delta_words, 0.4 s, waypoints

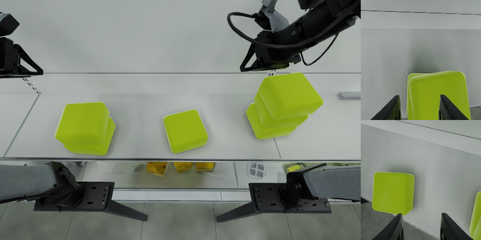R 171 306 347, -42 85 31, 89 31 34, 35. L -373 306 335, 20 87 44, 98 -20 -5, 35. Camera 565, -1 85 53, 100 1 0

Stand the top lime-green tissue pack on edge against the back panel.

R left 130 down 32 near 13 tipnear 6 ccw 14 tipleft 16 close 35 L left 3 down 26 near 11 tipaway 4 cw 6 tipright 9 close 35
